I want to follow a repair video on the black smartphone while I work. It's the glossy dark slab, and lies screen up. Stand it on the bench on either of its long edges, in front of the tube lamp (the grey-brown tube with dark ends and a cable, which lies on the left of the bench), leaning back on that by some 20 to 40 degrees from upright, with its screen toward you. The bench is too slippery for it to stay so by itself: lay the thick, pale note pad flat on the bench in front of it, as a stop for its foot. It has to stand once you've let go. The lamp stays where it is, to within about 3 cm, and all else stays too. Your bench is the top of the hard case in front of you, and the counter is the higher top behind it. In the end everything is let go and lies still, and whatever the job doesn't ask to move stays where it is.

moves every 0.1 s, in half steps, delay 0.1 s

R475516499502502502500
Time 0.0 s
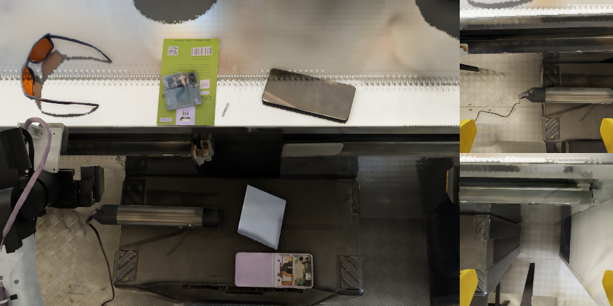C570 R590708310500591542600500499094 L413708320499587549600503497094

R449532498505504505500
R431540493505508507500
R451520489507510505500
R455518490509514504500
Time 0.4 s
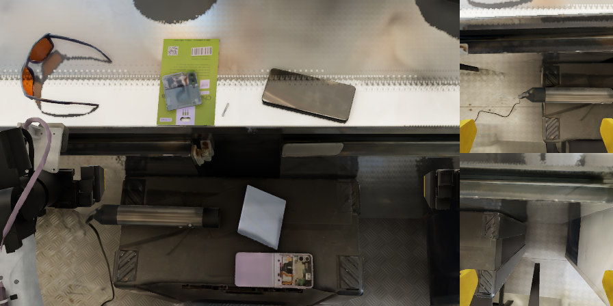C570 R580715309497591542600503502094 L413708320499587549600503497094

R450524493511516506500
R435534492510516508500
R458522492507516507500
R460522494507518507500
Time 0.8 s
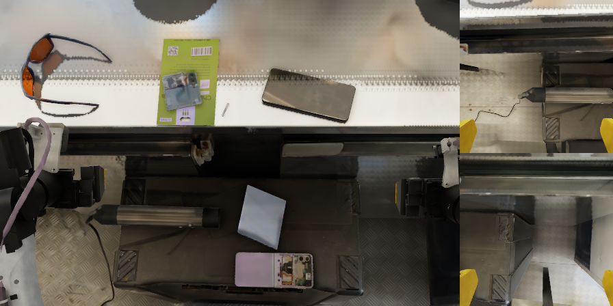C570 R571720309495589545600505500094 L413708320499587549600503497094

R452526495509518506500
R438534494509516506500
R460522495509518504500
R463522497509520506500
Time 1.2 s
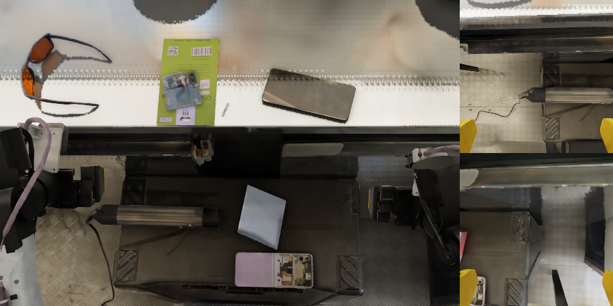C570 R561727308494588546600508498094 L413708320499587549600503497094

R455524499512518508500
R440532495512516508500
R461522497509516506500
R463522499509518506500
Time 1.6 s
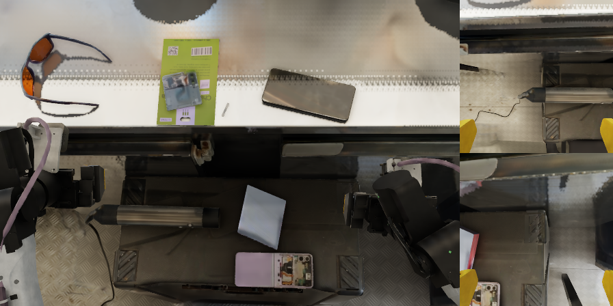C570 R551733307493587550599511496094 L413708320499587549600503497094

R454528503509518506500
R439540500507518507500
R460532502505516503500
R462530503507518505500
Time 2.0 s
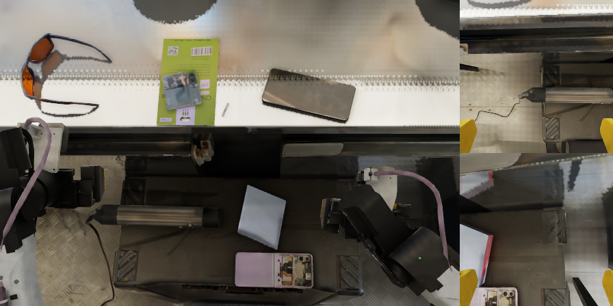C570 R541739306492585552599514493094 L413708320499587549600503497094

R452530505511518506500
R439540502511516506500
R461532499507516503500
R464530501507516505500
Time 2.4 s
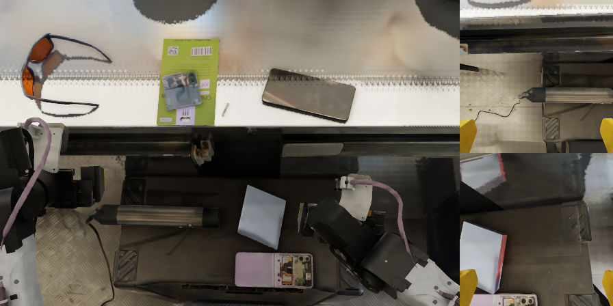C570 R531745305491583555598517490094 L413708320499587549600503497094

R452528505512516508500
R437540502511514506500
R459532500507514503500
R460530502509514504500
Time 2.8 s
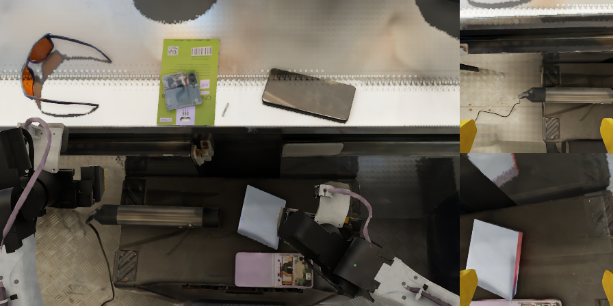C570 R521752304491582557597520487094 L413708320499587549600503497094

R450528506512514508500
R441536501511514506500
R458530502509512502500
R460516506509512506500
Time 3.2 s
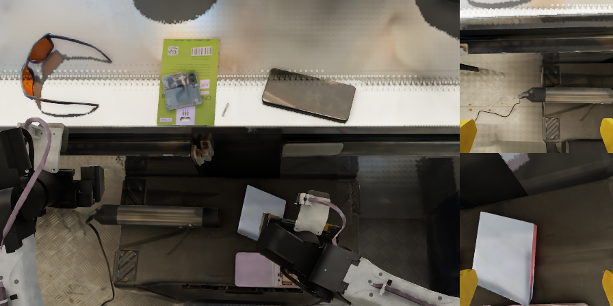C570 R512760303492581559597521484094 L413708320499587549600503497094

R460502512512512510500
R457500510512510510500
R458496512512510508500
R462490514512508508500
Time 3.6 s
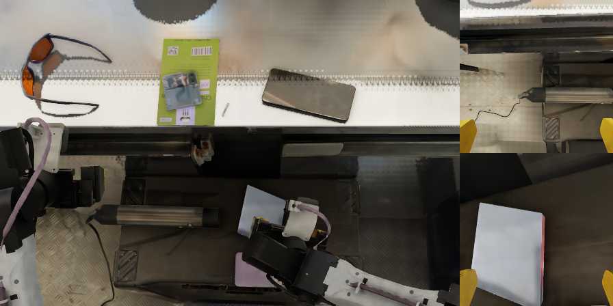C570 R508764303492580560596523482094 L413708320499587549600503497094

R466488515512508508500
R470486512510506508500
R470486512510506508500
R470486512510506508500
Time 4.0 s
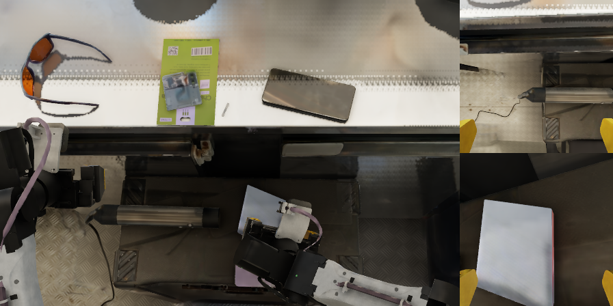C570 R505766303493579561595524481094 L413708320499587549600503497094

R470488512510506508500
R474486511509504506500
R480484512509504506500
R482480512509504506500
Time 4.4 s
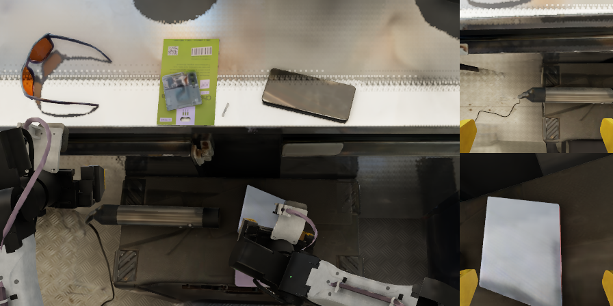C570 R503767303492578562595525480094 L413708320499587549600503497094

R484480511509504506500
R484480511509504504500
R484480511509504504500
R488484511507502505500
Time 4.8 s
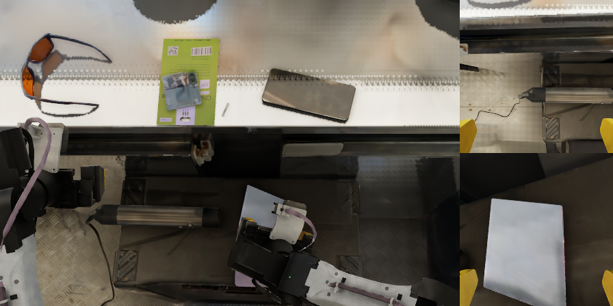C570 R502766304492577564594527480094 L413708320499587549600503497094

R495490507
R498496502
hold
hold
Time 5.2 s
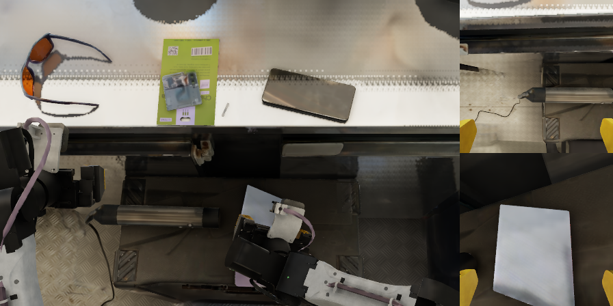C570 R501765304491575565594528480094 L413708320499587549600503497094

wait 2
R496514513
R496526523
R501536528
R507540525497500493500
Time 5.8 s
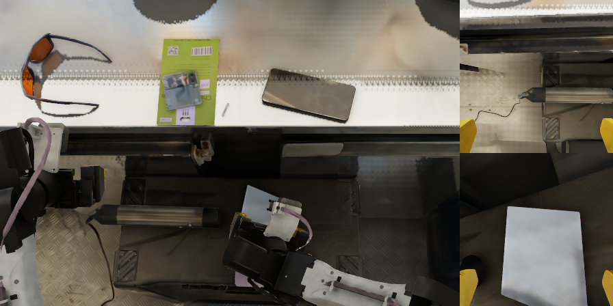C570 R499766306489574567593531480094 L413708320499587549600503497094

R510534518495498493500
R508532509495496493500
R503526507495496497500
R505530503495496495500
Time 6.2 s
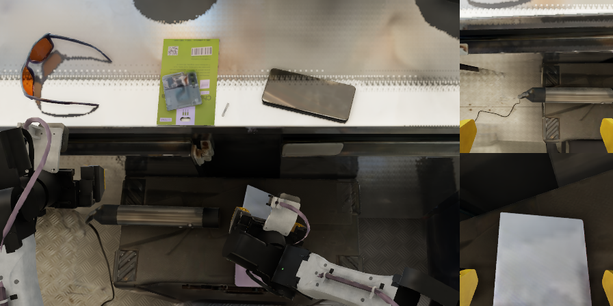C570 R499770309491574567593531479094 L413708320499587549600503497094

R508534500495496495500
R508534500493496495500
R512534500493496493500
R516534497493496493500
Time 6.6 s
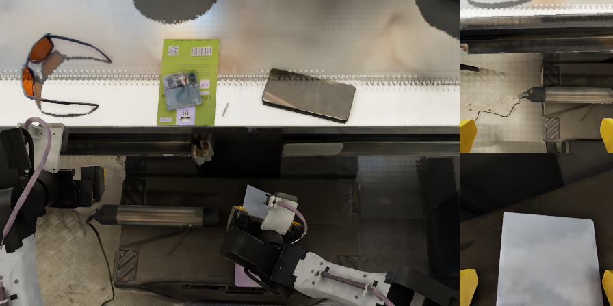C570 R497772310490573567593531479094 L413708320499587549600503497094

R515528495493496493500
R517526493493496493500
R517526493493496493500
R517526493493496493500
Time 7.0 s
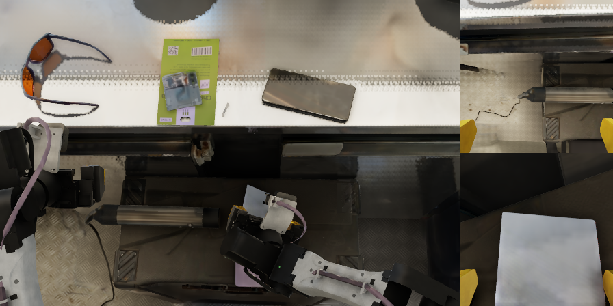C570 R497772311490573568593532480094 L413708320499587549600503497094

R517526493493496493500
R515522493493498493500
R509514496495498495500
R506508497
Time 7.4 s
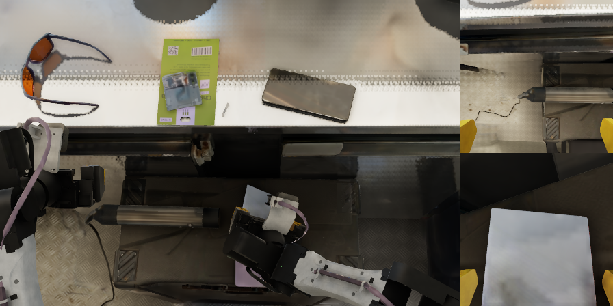C570 R499774310491575566593530480094 L413708320499587549600503497094

R506504497
R504502499
hold
hold
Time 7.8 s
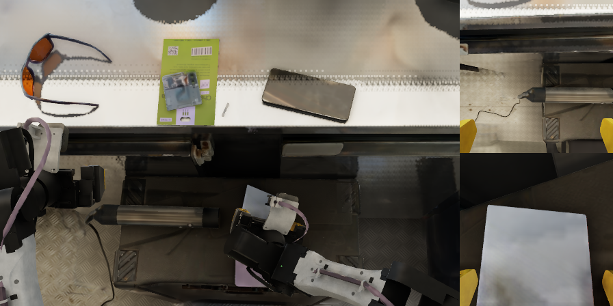C570 R499775310491575565594529480094 L413708320499587549600503497094

R493504505499502496500
R483508509
R478502512502502498500
R472492514502502498500
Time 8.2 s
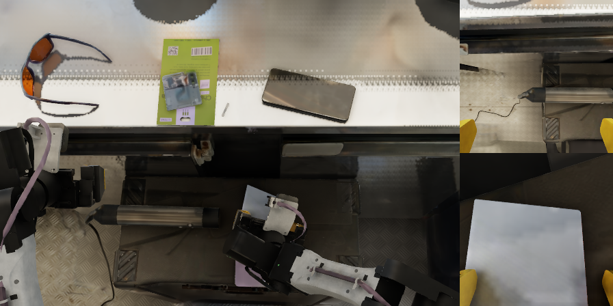C570 R499777310494577564595524480094 L413708320499587549600503497094

R476496511501502494500
R475498509500502490500
R479502506500502488500
R481502506499502486500
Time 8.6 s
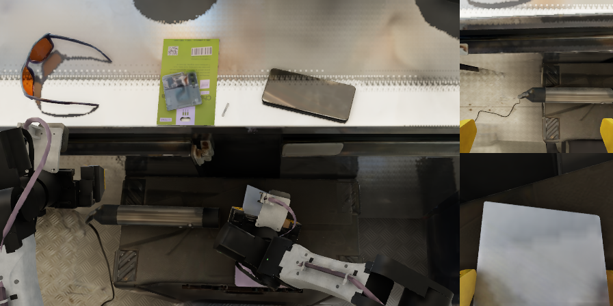C570 R497778311499578562596518479094 L413708320499587549600503497094

R479496508502502489500
R477496509502502487500
R479496506504502487500
R477492507504502487500
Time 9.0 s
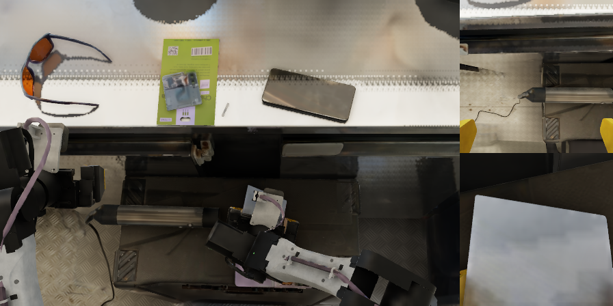C570 R497780312509580559598505478094 L413708320499587549600503497094

R480490504504502487500
R479486506505502495500
R481488506506502501500
R482488503507502503500
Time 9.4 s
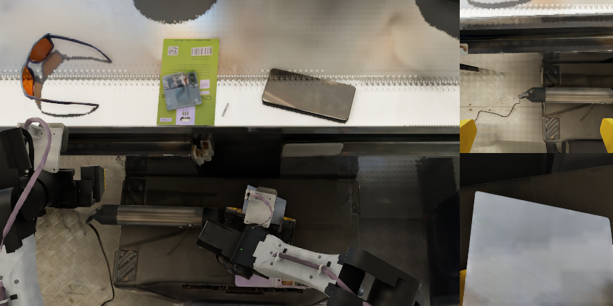C570 R497780312515580558598497478094 L413708320499587549600503497094

R482488503507502503500
R482490503507502505500
R482490503507502505500
R486490503507500503500
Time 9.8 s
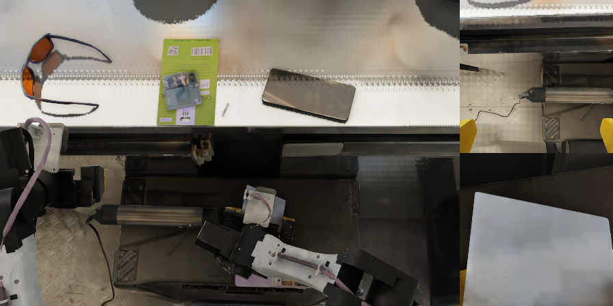C570 R496780312515580558598497478094 L413708320499587549600503497094

R490490502
R494492503
R496494503
R498494502
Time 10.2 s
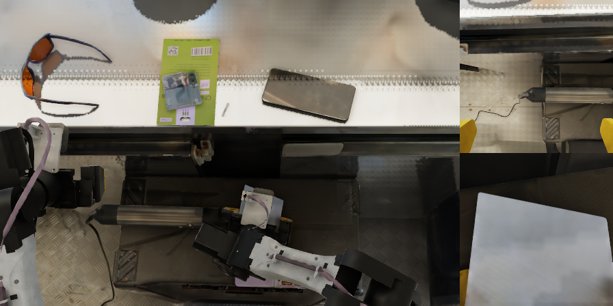C570 R495779312515579559598498478094 L413708320499587549600503497094

hold
hold
hold
R500500500500500502484
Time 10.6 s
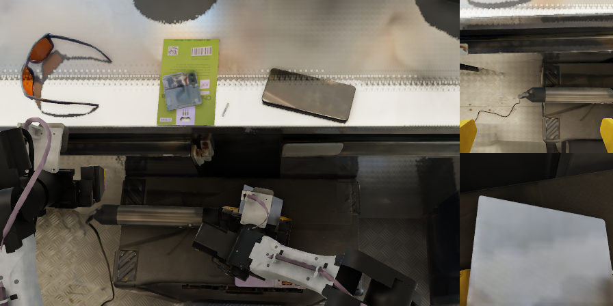C570 R495779312515579560598498478094 L413708320499587549600503497094

R500498500500500502484
R500500500498500500488
R500500500498500500488
R500500500500500502488
R498460500500490502490
R500420500498478500490
R493392495498464502490
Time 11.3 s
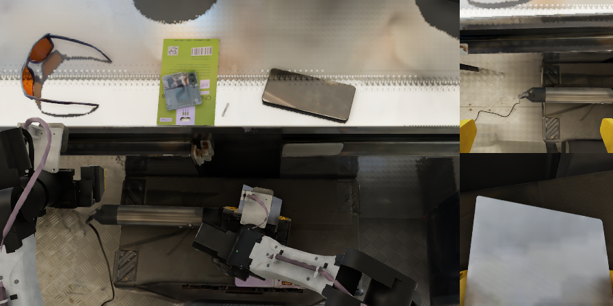C570 R495777312513579560598498481090 L413708320499587549600503497094

R486376491501454504490
R477416476500446498490
R469462465497442494490
R463498454494440491490
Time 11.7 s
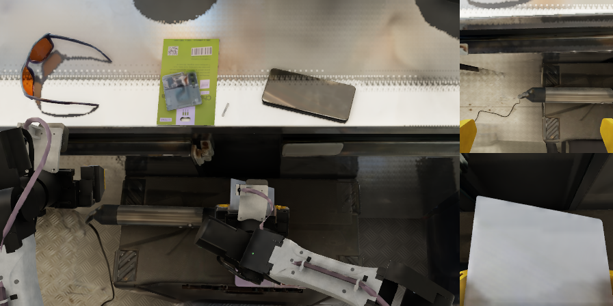C570 R491761312498577564600503499090 L413708320499587549600503497094

R459506449494438489490
R458496451497438493490
R456486452497438496490
R456484452498438498490
